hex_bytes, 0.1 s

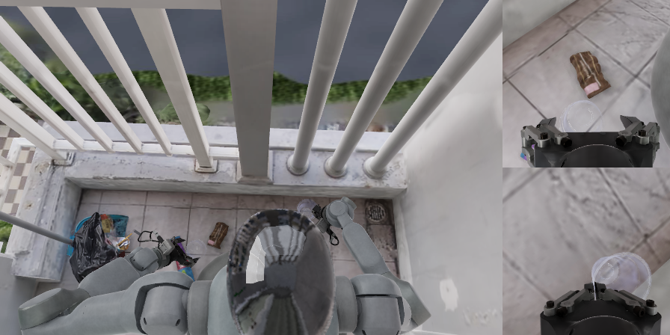R 253 1497 368, -13 97 21, -73 -24 63, 2. L -263 1464 222, 38 88 28, 67 -5 -74, 95. Camera 1555, -1 93 37, 100 1 0

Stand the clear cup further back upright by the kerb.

805801803800800800FFF7E17EB80582B7F380A041
